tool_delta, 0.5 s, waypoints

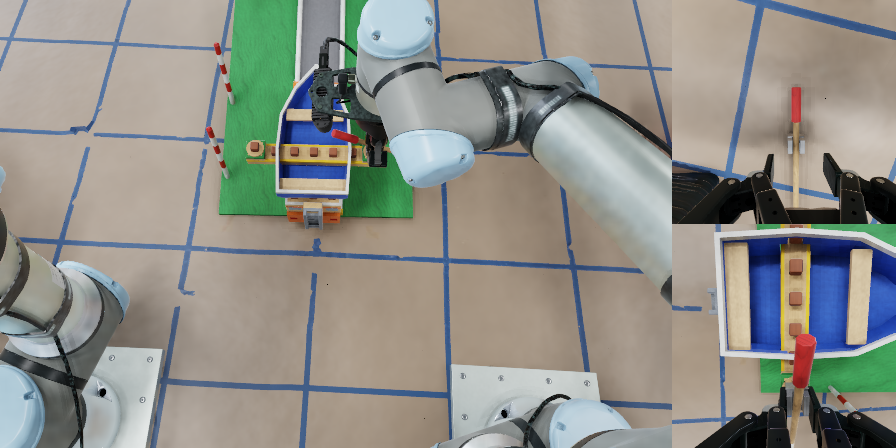R 69 696 431, 1 99 15, 3 -15 99, 23. L -679 828 266, 0 100 0, 18 0 -98, 53. Camera 900, 1 92 39, 100 -1 0

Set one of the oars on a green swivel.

R500500504500500500477 L500500500500500500501
